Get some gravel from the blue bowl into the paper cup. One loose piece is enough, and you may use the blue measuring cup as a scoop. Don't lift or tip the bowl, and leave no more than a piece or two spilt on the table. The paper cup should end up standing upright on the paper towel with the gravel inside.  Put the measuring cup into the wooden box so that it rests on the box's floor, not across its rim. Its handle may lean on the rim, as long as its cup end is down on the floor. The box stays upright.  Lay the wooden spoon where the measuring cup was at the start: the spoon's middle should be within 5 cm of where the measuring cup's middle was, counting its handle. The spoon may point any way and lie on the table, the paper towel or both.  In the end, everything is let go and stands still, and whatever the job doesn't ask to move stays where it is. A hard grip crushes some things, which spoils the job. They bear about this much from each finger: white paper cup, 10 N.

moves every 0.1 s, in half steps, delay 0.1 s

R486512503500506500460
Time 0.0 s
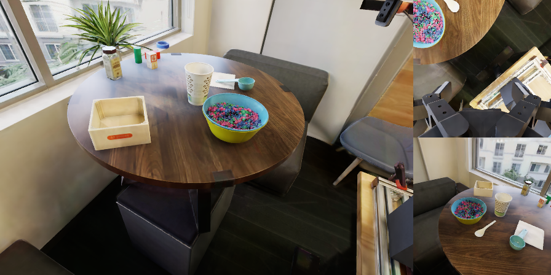C541 R587520353500600500596500527085

R473524504500512500460
R449548510500522500460
R435562511498528499460
R415580514498534499470
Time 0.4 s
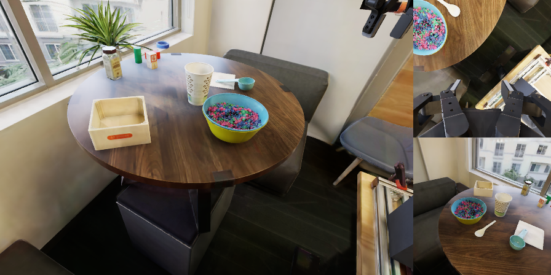C541 R581524355500600501598500518050

R409586514498538499480
R402592513498540499489
R404594514498542499500
R402594513498542499500
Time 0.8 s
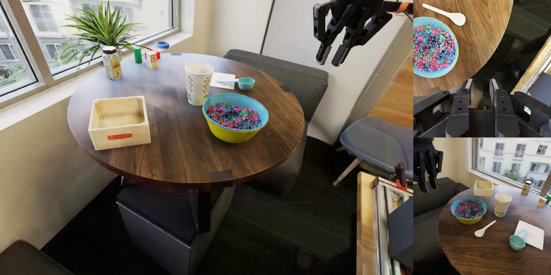C541 R564539358500600500600500494025

R404592516500542500500
R402590515500540500500
R404588516498540499500
R413580513499536497500
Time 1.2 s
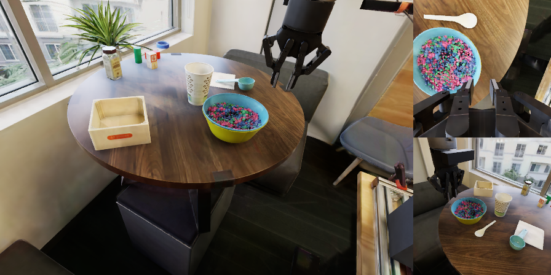C541 R546556362499600500595501467025

R423572511499532497500
R444554506500524500500
R457542505500518500500
R480522501500508500500
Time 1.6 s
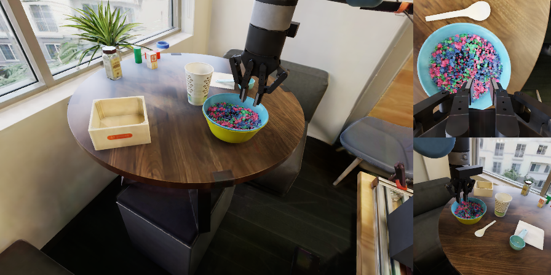C541 R533567364500600500587500450025

R492510499
hold
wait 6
R500520494498502499500
R497540490
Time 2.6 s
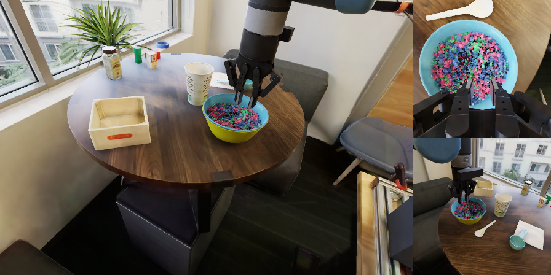C541 R531569364500600500585500448025

R497548490
R496542494500502500500
R499534497
R499534497
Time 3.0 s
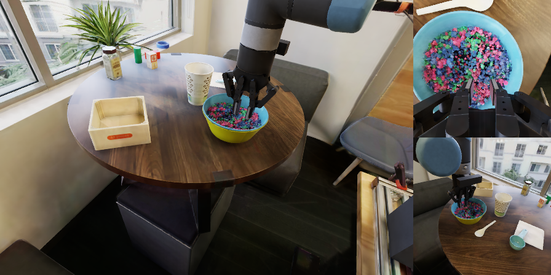C541 R530576363500600500585500447025

R501522498
R501512498
R503504499
hold
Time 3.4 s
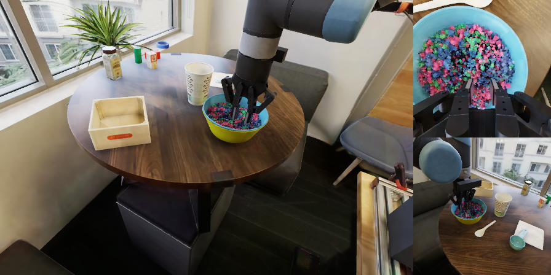C541 R530579363500600500584500446025

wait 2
R499502502
R499504502
R499506502
R499504502
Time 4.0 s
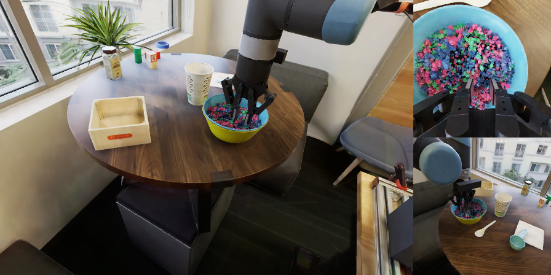C541 R530580363500600500584500446025

R499504502
R499504502
R499506502
R499506502
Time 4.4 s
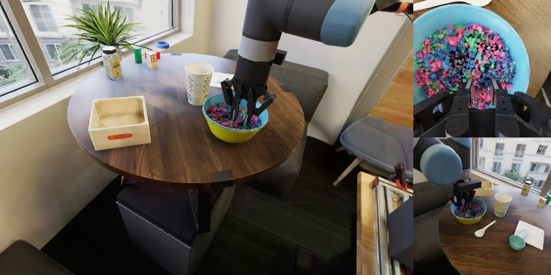C541 R530581363500600500584500446025

R499504502
R499504502
R500500500
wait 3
R500498500500500500475
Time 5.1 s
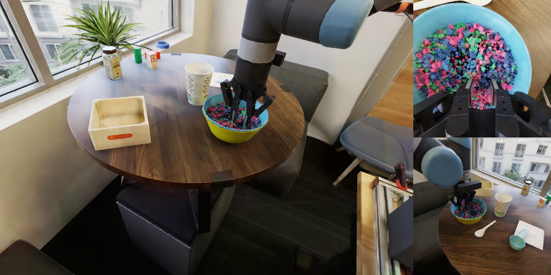C541 R530582363500600500584500446025

R500498500500500500475
R500498500500500500476
R500500500500500500488
R500498500500500500488
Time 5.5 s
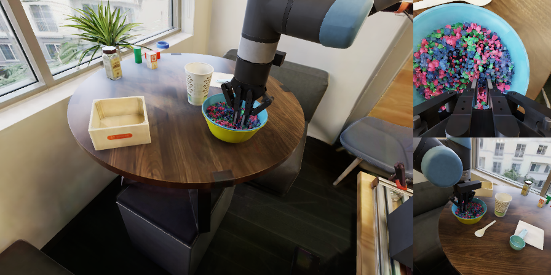C541 R530582363500600500584500446012

R500498500500500500488
hold
R499478502
R499458504
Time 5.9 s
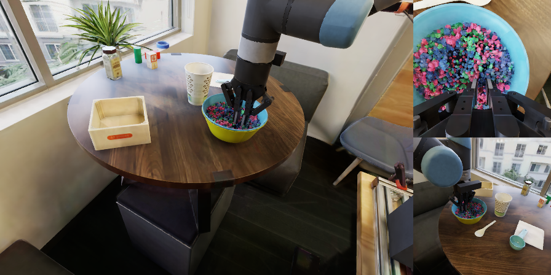C541 R530582363500600500584500446012

R488438519500488500490
R478432534502478501490
R457432567501456503490
R444434588501444503490
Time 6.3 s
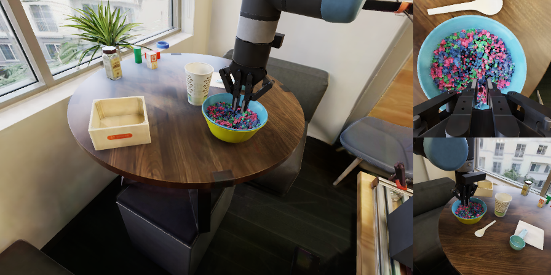C541 R528572367501600499589499455012

R435438606500432500490
R436440604500432500490
R437450602500432500490
R441458597502432501490
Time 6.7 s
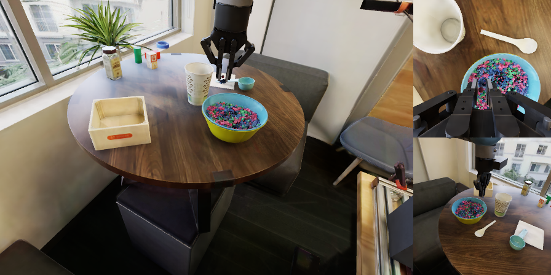C541 R516561384500600500600500495012

R442472593502440501490
R445482592500450500490
R456496575500464500490
R466502560500470500490
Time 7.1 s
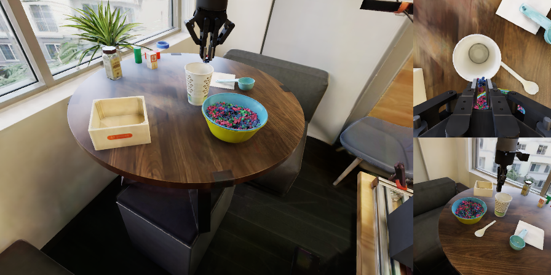C541 R505555401500600500595500531012

R484504530500484500490
R493502517500492500490
R503500503
hold
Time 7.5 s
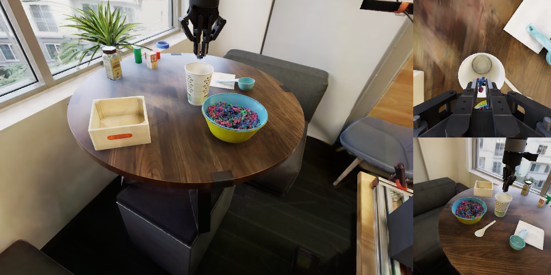C541 R502556406500600500591500541012

hold
R500498504
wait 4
R500522500
R497546501500502500490
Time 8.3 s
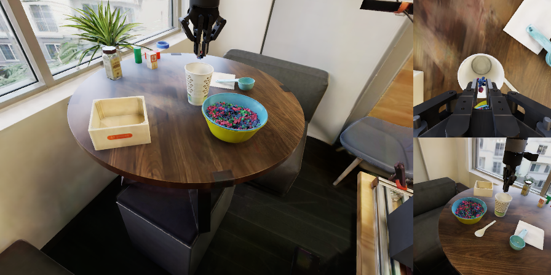C541 R502556406500600500591500541012

R497566501
R498572499
R501568498
R501564498
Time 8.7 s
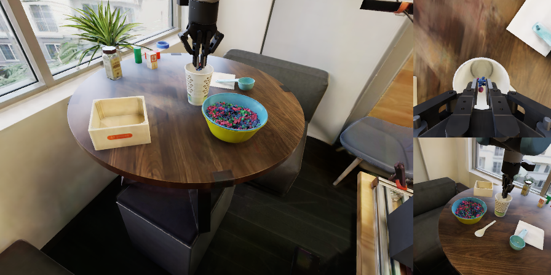C541 R502566407499600500592500540012

R501540498
R501522498
R501506498499500497514
R501506498499500497511
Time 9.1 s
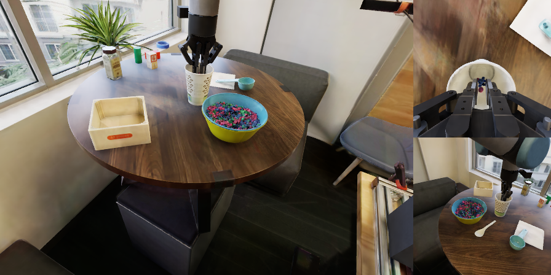C541 R502572407499600500592500540012

R501502498498500499511
R499500497500500500505
hold
hold
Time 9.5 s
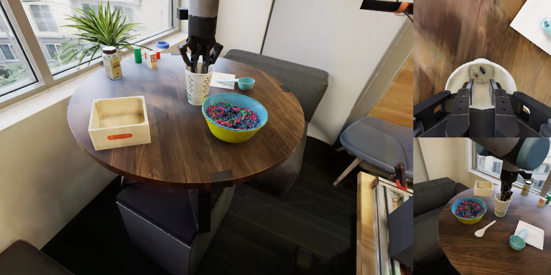C541 R502573407500600500592500540023

hold
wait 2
R498478499
R498456499
R501426503500500500515
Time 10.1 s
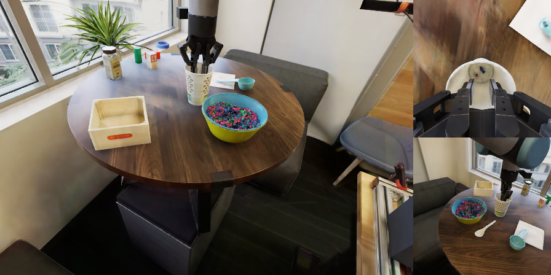C541 R502571406501600500592499540023

R504410506500500500515
R535422537497478497515
R561446569494456493500
R584484593490442492500
